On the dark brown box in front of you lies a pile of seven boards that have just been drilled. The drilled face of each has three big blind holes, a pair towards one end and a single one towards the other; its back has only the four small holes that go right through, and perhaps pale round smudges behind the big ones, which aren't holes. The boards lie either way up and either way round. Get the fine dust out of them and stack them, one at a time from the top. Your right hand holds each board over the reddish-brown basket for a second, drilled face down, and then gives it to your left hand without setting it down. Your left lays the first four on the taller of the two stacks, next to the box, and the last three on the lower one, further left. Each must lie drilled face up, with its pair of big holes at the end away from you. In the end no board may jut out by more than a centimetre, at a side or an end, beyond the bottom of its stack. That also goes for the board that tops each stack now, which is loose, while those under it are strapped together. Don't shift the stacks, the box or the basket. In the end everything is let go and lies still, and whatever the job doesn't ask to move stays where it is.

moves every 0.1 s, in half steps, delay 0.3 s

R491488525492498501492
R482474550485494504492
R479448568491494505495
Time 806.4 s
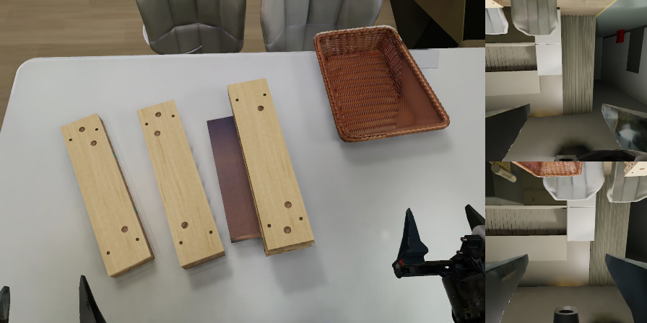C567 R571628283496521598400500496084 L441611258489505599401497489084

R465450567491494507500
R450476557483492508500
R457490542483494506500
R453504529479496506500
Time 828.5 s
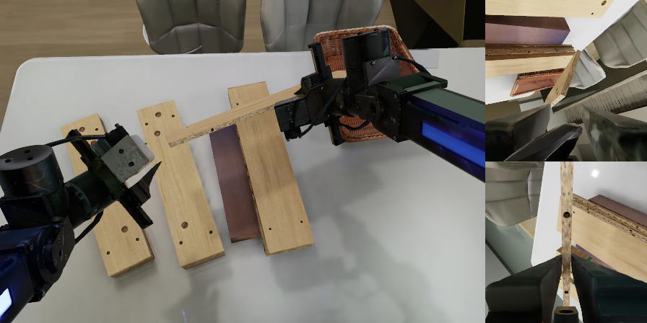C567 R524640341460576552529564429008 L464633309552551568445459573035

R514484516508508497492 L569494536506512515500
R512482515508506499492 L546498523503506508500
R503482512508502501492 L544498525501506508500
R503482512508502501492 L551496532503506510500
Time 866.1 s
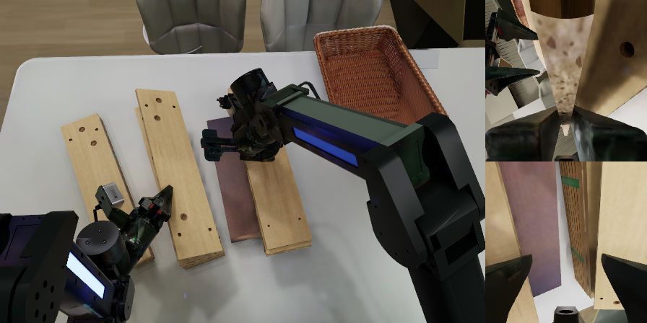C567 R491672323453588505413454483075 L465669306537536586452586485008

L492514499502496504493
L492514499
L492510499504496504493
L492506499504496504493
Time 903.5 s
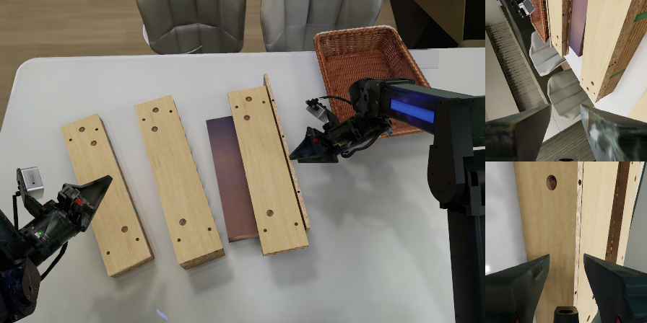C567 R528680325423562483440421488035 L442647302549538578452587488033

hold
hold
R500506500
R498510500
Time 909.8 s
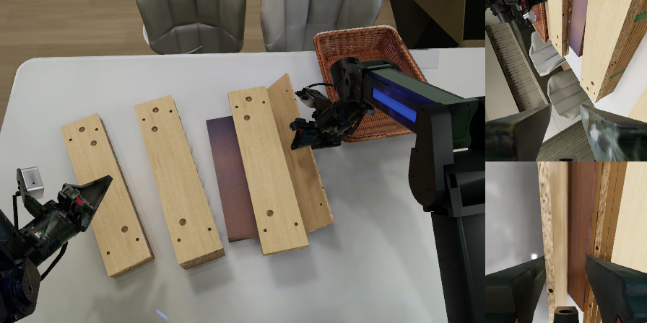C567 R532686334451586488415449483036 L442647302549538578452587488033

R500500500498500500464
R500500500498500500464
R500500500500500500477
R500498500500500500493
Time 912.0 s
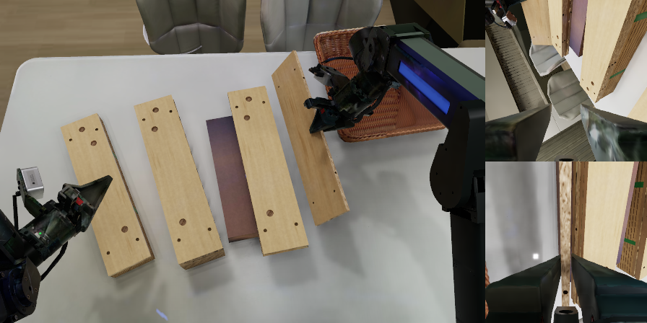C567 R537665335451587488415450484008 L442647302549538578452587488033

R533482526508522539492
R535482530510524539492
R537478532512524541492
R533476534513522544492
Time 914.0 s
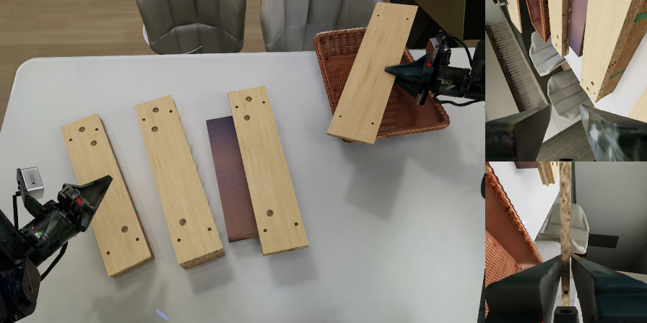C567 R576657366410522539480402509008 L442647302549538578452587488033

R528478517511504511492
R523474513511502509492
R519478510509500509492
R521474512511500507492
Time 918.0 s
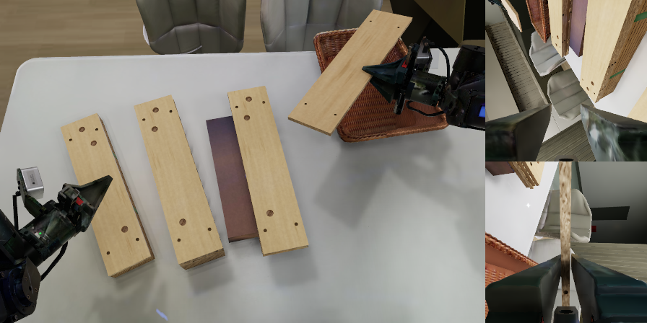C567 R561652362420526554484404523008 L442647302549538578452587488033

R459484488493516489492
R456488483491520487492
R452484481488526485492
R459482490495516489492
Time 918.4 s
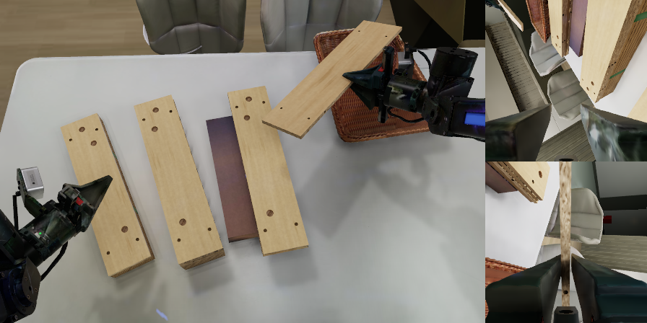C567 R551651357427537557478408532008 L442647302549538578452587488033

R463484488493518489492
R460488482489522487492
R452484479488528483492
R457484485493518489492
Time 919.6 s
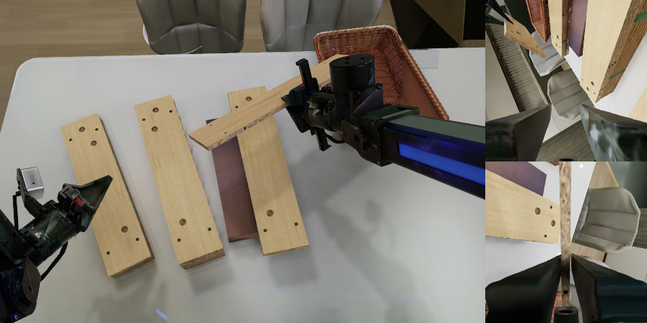C567 R520647342452564560470424557008 L442647302549538578452587488033

R479488490495520489492
R488486495497522490492
R492486499497522490492
R488490495497516490492
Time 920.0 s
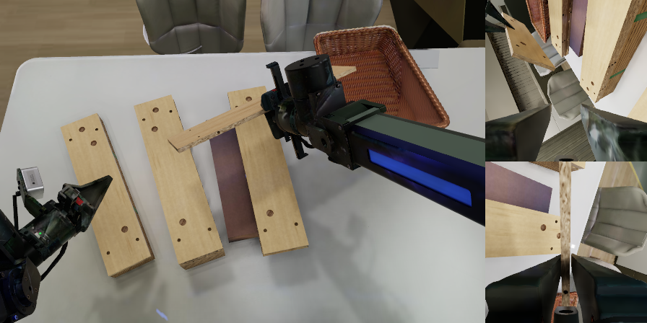C567 R510646337461572558469431565008 L442647302549538578452587488033

R496494498499514492492
R504496500499516490492
R504496502501516492492
R504494502501514492492
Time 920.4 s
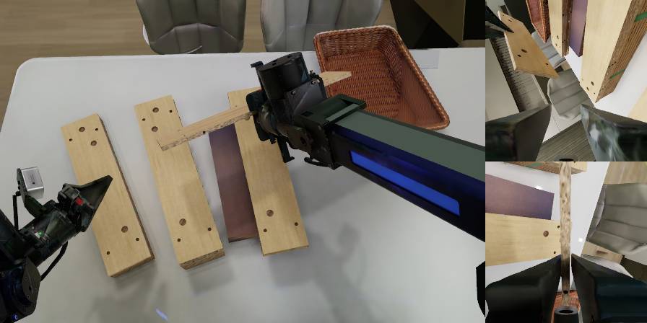C567 R505644335467575557471434570008 L442647302549538578452587488033

R504494504501512492492
R504492504501512492492
R508494505503512492492
R513496507505512494492
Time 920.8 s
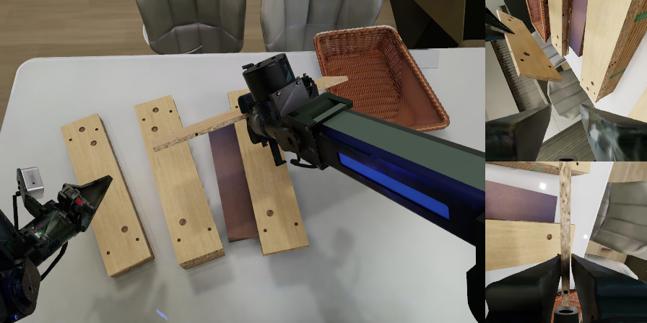C567 R502644334471577556471437572008 L442647302549538578452587488033

R517496510505510494492
R519494510505510494492
R519496510505510494492
R519496512507510495492
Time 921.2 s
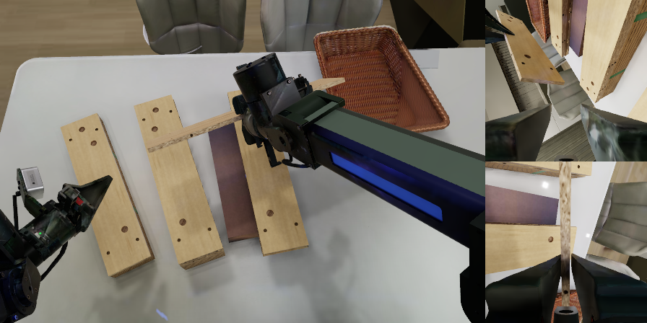C567 R501644333472578555471438573008 L442647302549538578452587488033

R513494509504508496492
R508496505
R504496502
R504496502
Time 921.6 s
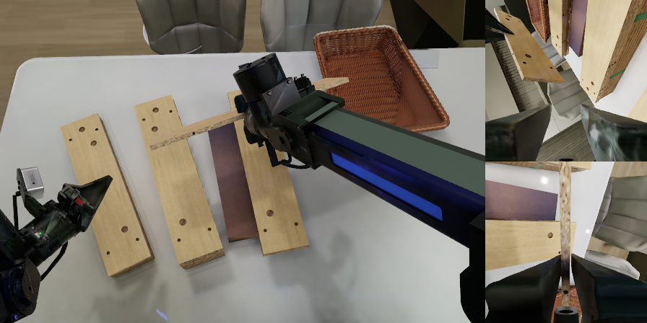C567 R502644334475578557472438573008 L442647302549538578452587488033

R502496502
hold
hold
hold
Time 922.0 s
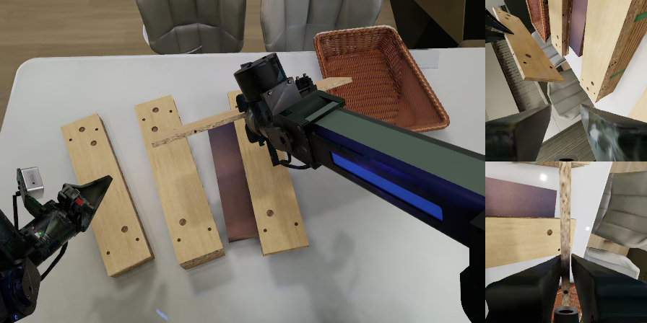C567 R503644334477578558473438573008 L442647302549538578452587488033

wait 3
L527488507503504506500
L553476514506508515500
L569468517510510519500
L545480513506506515500
L543482513506504515500
L551476516508506517500
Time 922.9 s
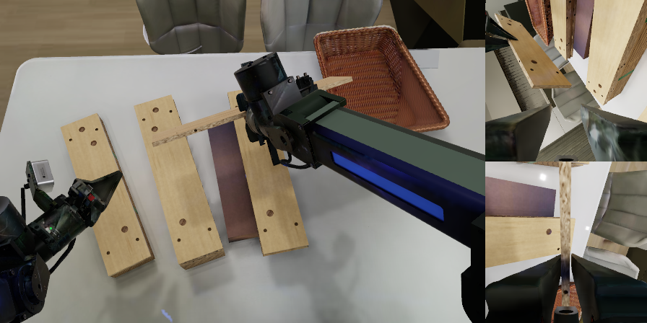C567 R503643335477578558473437573008 L449644304550538578447585493033

L566466519510508521500
L545476515506506515500
L515490508523522545500
L498502504540540577500
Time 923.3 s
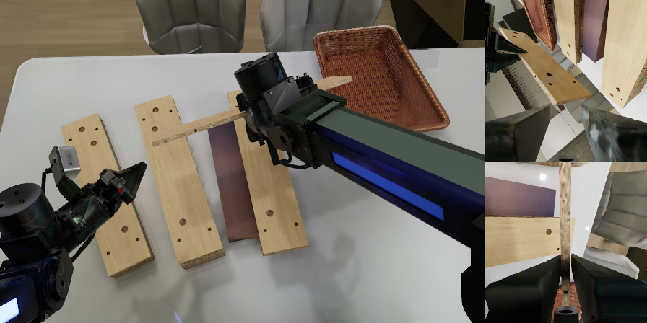C567 R503643335477578558473437573008 L459640306551539577439579500033

L498500504554556598500
L498500502557560603500
L498500500557564603500
L500500500558566601500
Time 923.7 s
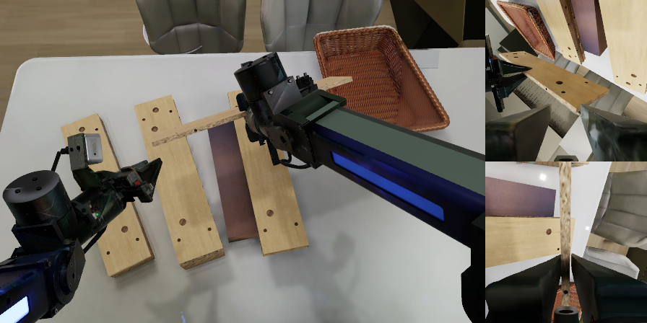C567 R503643335477578558473437573008 L463638307551543574420555524033

L500500500558570599500
L500502498558572597500
L527498515541552569500
L551494530526532541500
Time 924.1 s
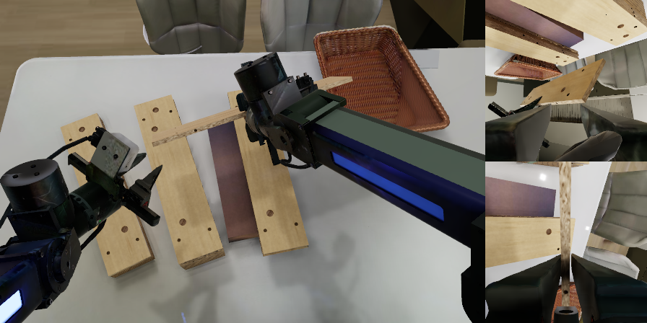C567 R503643335477578558473437573008 L463638307552549570425487565033

L568492540516520524500
L566492539510516519500
L562492541510512519500
L562494539510512519500
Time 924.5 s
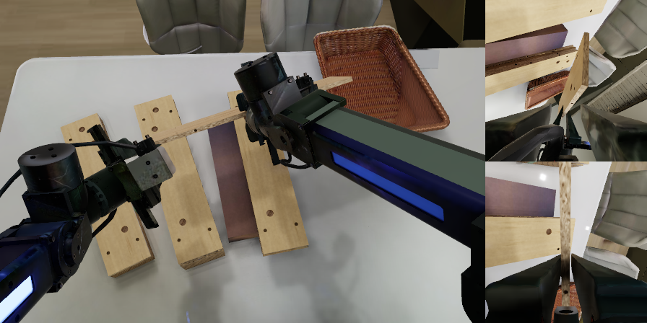C567 R503643335477578558473437573008 L469637311553553566461446574033

L550512540505508513500
L534524538
L521528532
L514514520
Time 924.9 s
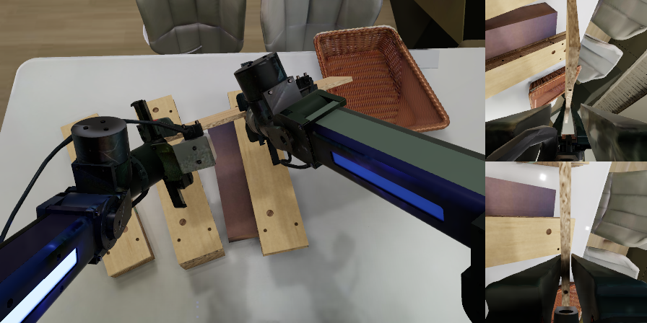C567 R503643335477578558473437573008 L482636319553554565475436573033

L514508518
L514508520
L512512519
L510510515
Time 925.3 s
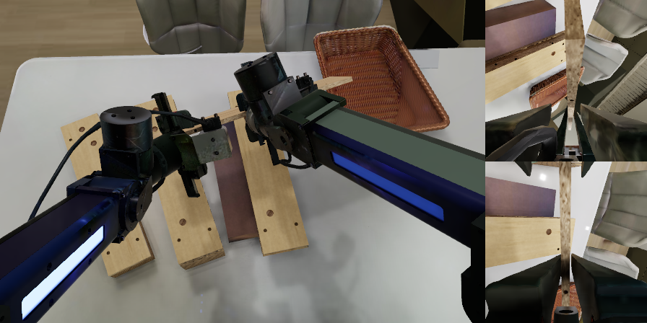C567 R503643335476578558473437573008 L486640324552556565477436574033

L511506513
L511506513
L508506515
L509508513
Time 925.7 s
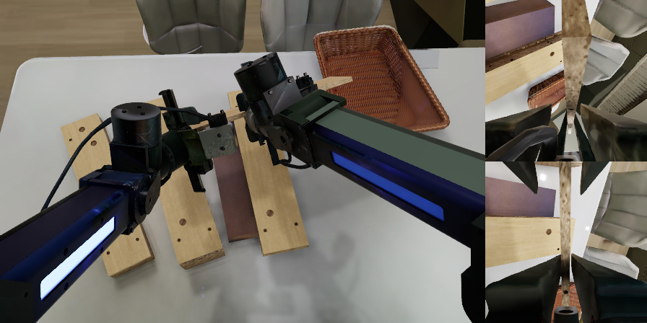C567 R503643335476578558473437573008 L488642326552556565477436574033

L507504509
L506500505
L502498504
L502498504
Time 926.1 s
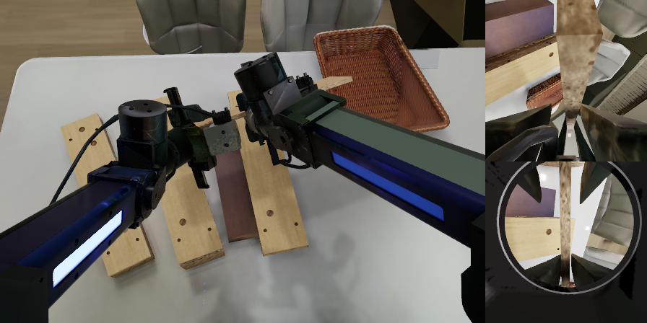C567 R503643335476578558473437573008 L489644328552556565477436574033

hold
hold
hold
hold
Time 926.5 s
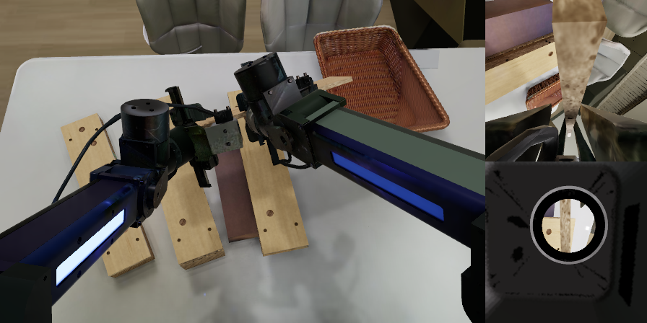C567 R503643335476578558473437573008 L490644329552556565477436573033

L500502500500500500467
L500502500500500500467
L500500500500500500480
L500502496498500500492
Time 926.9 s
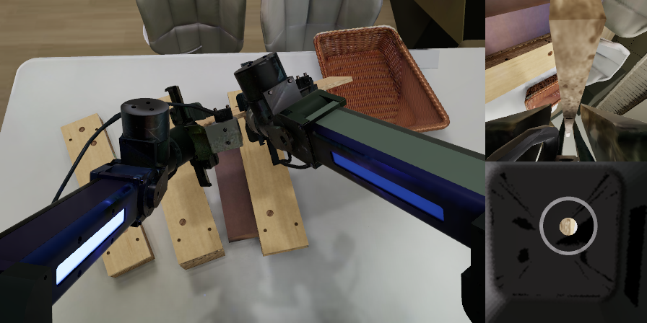C567 R503643335476578558473437573008 L490644329552555565476436573027

L500502498500500500492
L500502498500500500492
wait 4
R500500502502500500540
R500500500502500500540
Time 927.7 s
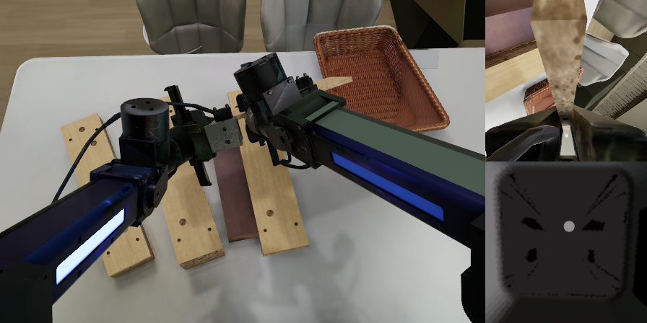C567 R503644334477578558473438573008 L490644329552555565475436573009

R502502498500500500540
R505510492496500498540 L502494504
R505516490494500495526 L503488506
R505516490494500495512 L503486506
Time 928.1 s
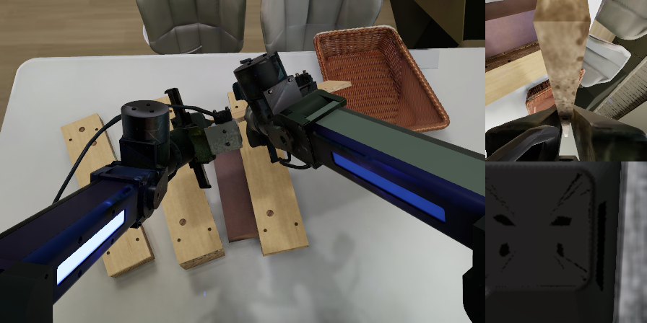C567 R502642336475576560474435571043 L489645328551557564476438574008

R505514492494500495500 L503488506
R501510494 L502490504
R500506496 L502492504
R501488490 L500494502
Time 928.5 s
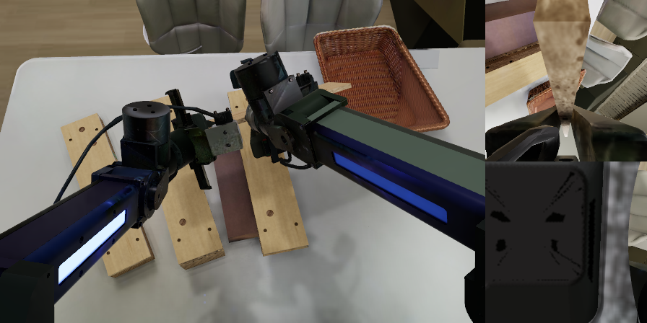C567 R503642335476577560474436572075 L489645328552557564476437574008

R506474483 L500494502
R512454467 L488506499
R517440458 L476520495
R514456467 L476522495
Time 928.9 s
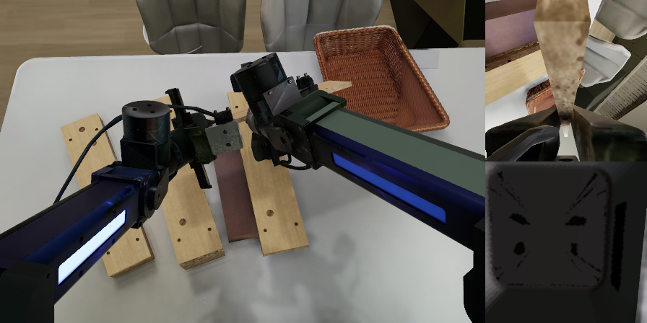C567 R503642333477578558473438573075 L490645329552556565476437574008

R512460465500486498500 L471516475493494493493
R515458455501472494500 L469504454490488485493
R510458461500472496500 L474498461490490485493
R499482476501470494500 L470488459492488485493
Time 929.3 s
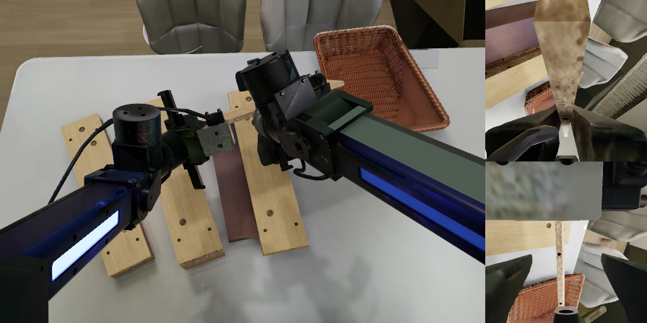C567 R506633327476578559472437572075 L486646328551555566474437573008

R490512483499466492500 L468486444490486483493
R489514487499470494500 L470490446490488483493
R483528494501466494500 L485496474477464455493
R476542499501458492500 L495500491464442428493
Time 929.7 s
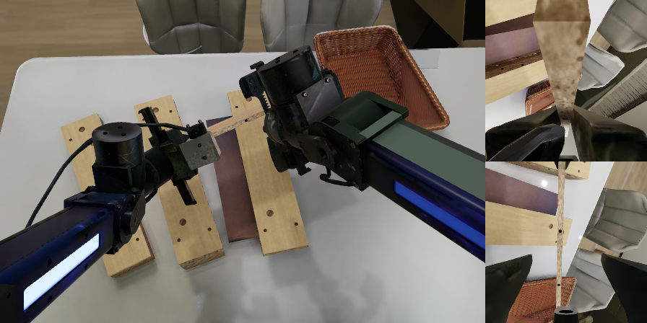C567 R507628322470578555459438567075 L480645320551554567464443574008

R472552499501452492500 L498500500454428408493
R472548501503452492500 L498500502452424404493
R467544505505452494500 L496502502452424400493
R467544505505450494500 L494502501453426396493
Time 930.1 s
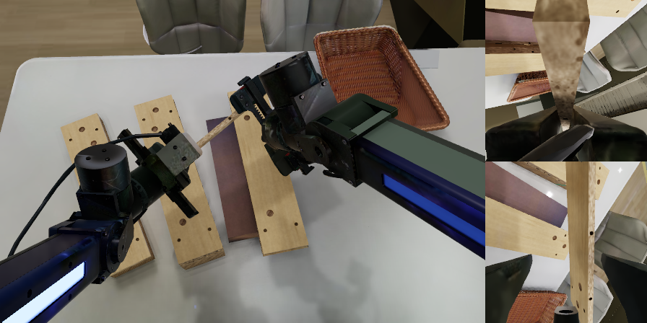C567 R504635320463581546442441557075 L478643315550550571433471568008

R469546505505450494500 L494500503457430393493
R469544505505450492500 L491498505459430393493
R474540501503458494500 L479520490472450425493
R480534500503464494500 L465542472487470456493
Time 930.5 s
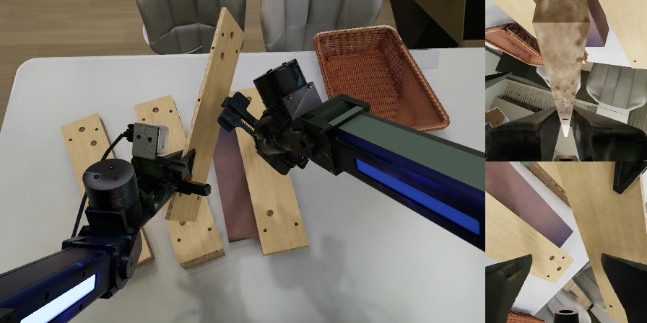C567 R499645321456583535426444538075 L478644315545543579412538529008

R482530500502466496500 L458558461492482477493
R488518501502476498500 L468534476499488490493
R486520498500476498500 L472528479501490490493
R482524500500472498500 L469538472502490486493
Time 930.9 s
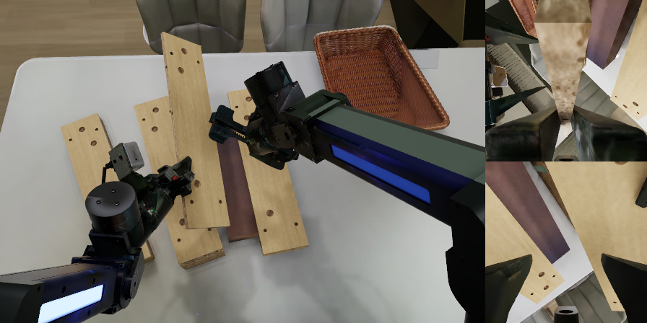C567 R495654321453585525416448518075 L475649311540539583433575497008

R480532498500468496500 L460556463496488483493
R480540496500464496500 L463558468496484479493
R480540498500464496500 L472548477498486480493
R482530496500472498500 L482530484500488484493
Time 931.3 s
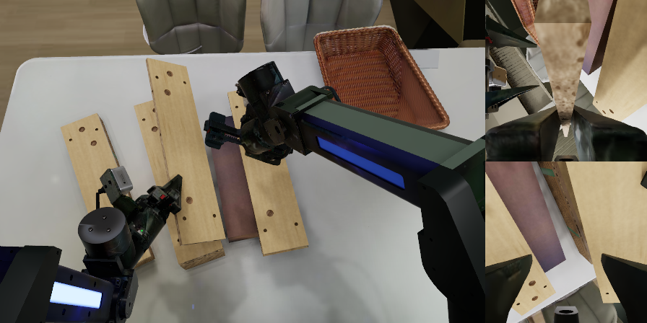C567 R493659322452586518413450505075 L470658306539538584441581491008

R487528495500480498500 L487526493501494494493
R488528497500486500500 L492526497
R488530497500488502500 L492530497
R490518497500492502500 L492518497
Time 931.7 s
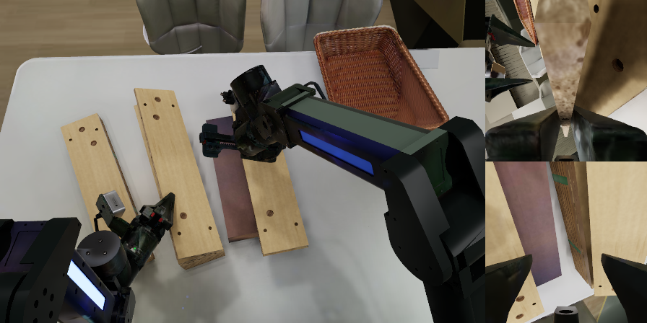C567 R491666322453588510412454489075 L466667302537536586453587484008

R490510501500494504500 L492504499
R492510501500496504500 L492500499
R494514499 L494500499
R494514499 L494500499
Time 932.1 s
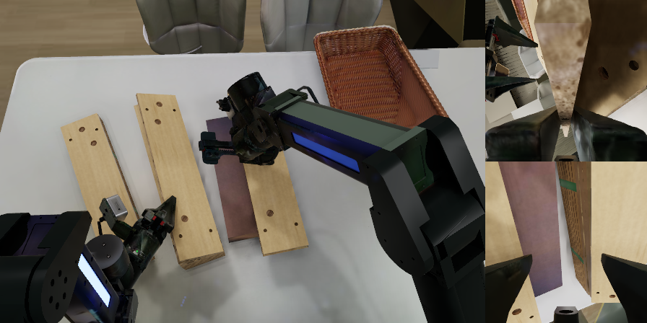C567 R490671322454588507412455485075 L466671301538535586453587485008

R494514499 L492502497
R494514499 L494502497
R494510497 L494502497
R494504497
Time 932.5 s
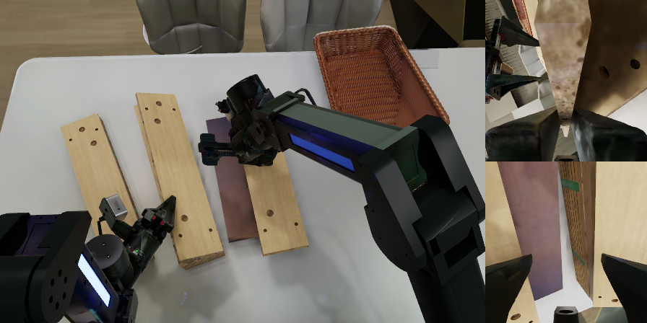C567 R490673322454588507412455485075 L466671301538535586453587485008

R494500497
R494500497
R494500497
R496500498
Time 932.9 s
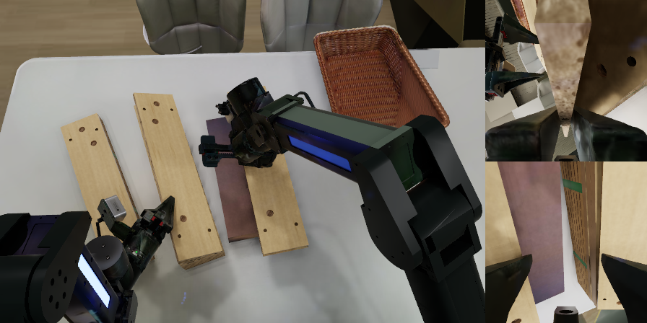C567 R490675322454588507412455485075 L465671301536535586452587485008

hold
hold
hold
hold
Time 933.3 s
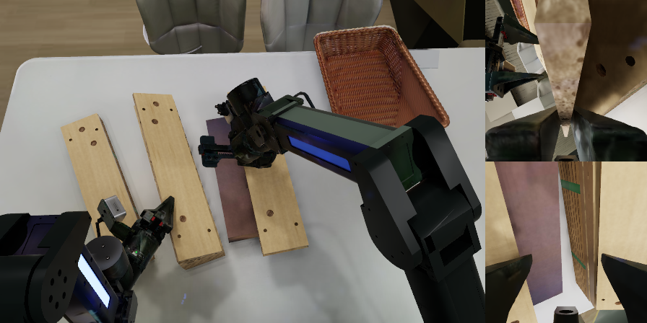C567 R489675321453588506413454484075 L465671301536535586452586485008

R504504502 L500506500500500500540
R506508503 L500512500500500500540
R522508504 L500514500500500500540
R535504508 L500512498496498500530
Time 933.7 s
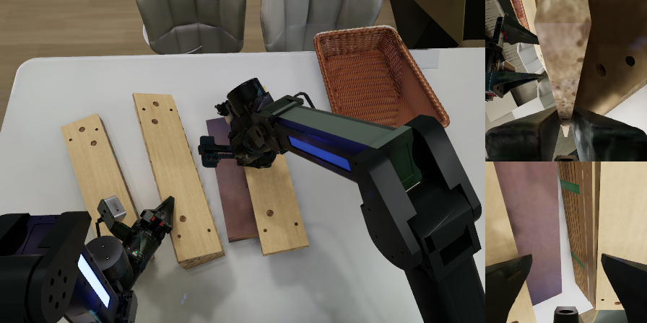C567 R489675321452588506413454484075 L465671301536535586452586485012

R543500511 L502512498491498513516
R549500509 L504516498485498529507
R555506512 L502522496480498540500
R555510512 L503530492477498542500
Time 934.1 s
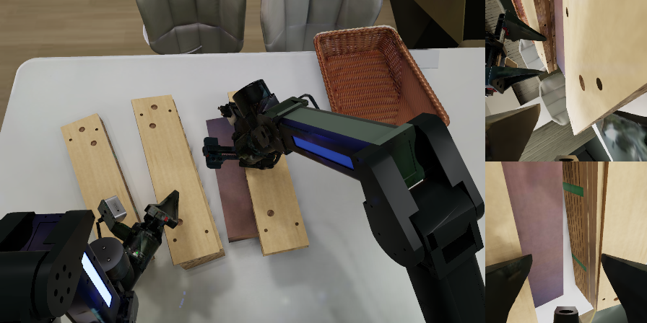C567 R491676321450586505414451483075 L465671302536534587451586487062

R539486508503502494500 L480530484480498532500
R530466505501502492500 L458528475484500520500
R548466503496500504500 L456526483486498515500
R566474505492498517500 L474524495489500513500
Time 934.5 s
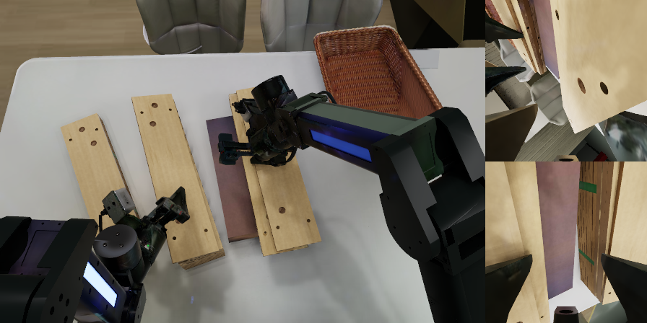C567 R497675323448586505415450482075 L466671303526546585434573481066

R572482502487494525500 L488526499487502513500
R576482502487494525500 L488528517487502513500
R570482500487492529500 L484530535487500513500
R563486495487490529500 L481532542487498511500
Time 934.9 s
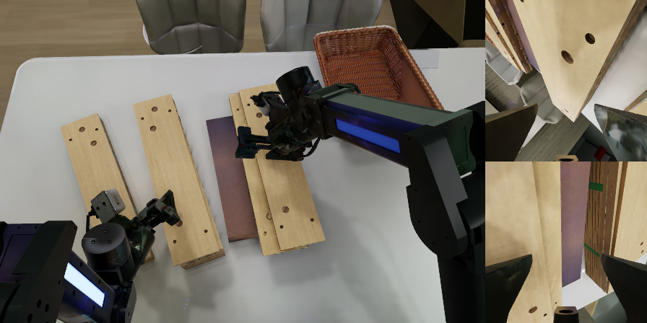C567 R507671324445583502417446485075 L459673302521551583427565478066

R565500495486490533500 L488532539485498506500
R561508495486490535500 L492526539488498503500
R537508492491494525500 L498522522488498501500
R503516488494496519500 L504522502488498499500
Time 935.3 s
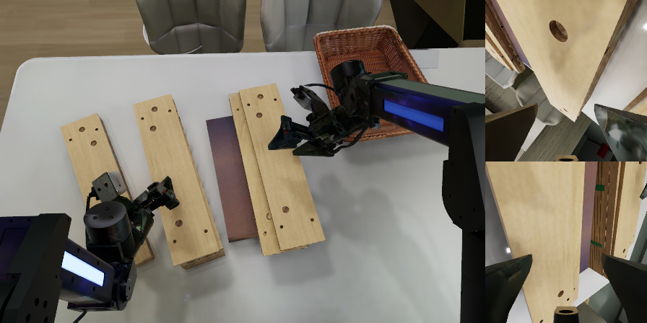C567 R522669326431573495428431488075 L457675311518554582423559478066

R479522492498496518500 L509522491490498499500
R479528494496498516500 L511518491490498499500
R478518496499500508500 L511516493492498499500
R474504499 L509516495492498499500
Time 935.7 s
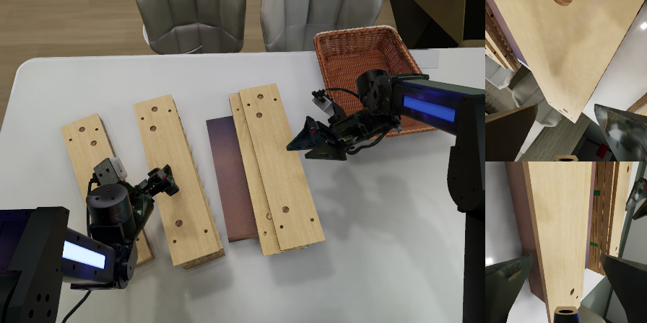C567 R528673325422561489440421490075 L456675316517555582422558477066

R472500497 L507516495492498499500
R478498498 L505516494492498499500
R484498498 L507516493490498497500
R484498498 L507518493490498497500
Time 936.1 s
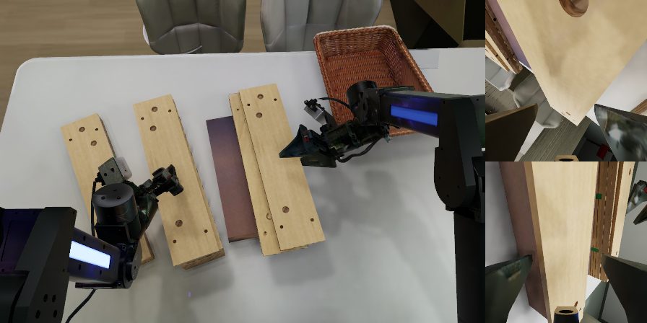C567 R524677324420558488443419490075 L458675316517555582422558477066

R488496499 L511514493490500497500
R492494499 L513512493492500499500
R496494500 L513512493492500499500
R498494500 L511512493492500497500
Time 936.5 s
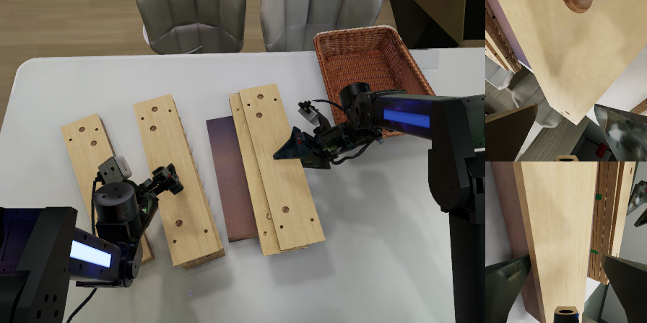C567 R521678323419558489443419490075 L458676317516556582422558476066

R498492498 L507512493492500497500
R498492498 L507512493492500497500
R498494498 L507512493492500497500
R498494500 L507512493492500497500
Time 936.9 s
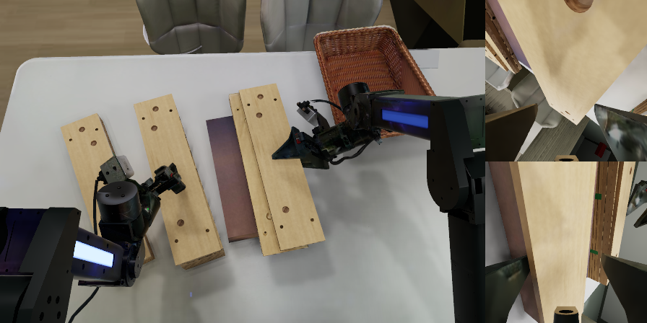C567 R521678323419558489443419490075 L459675317515556582422557476066

R498496502 L505512492494500497500
L505510492
L502506496
L502504496
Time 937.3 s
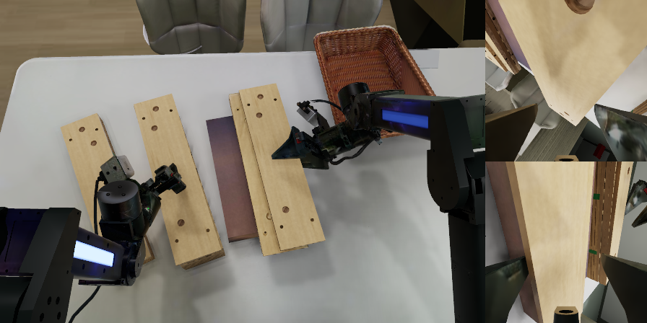C567 R521678323419557489443418490075 L459676317515557581422557474066

L502504496
L500504496
L502504498
L500502498
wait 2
